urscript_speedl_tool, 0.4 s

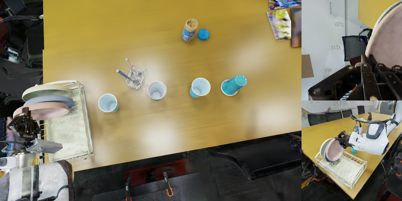R -487 573 89, -25 16 95, 2 99 -16, 6. Camera 864, -2 98 22, 100 2 0

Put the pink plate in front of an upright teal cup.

speedl(in_tool([0.000, -0.108, -0.020, 0.00, 0.00, 0.01]), a=5)
rq_move(255)
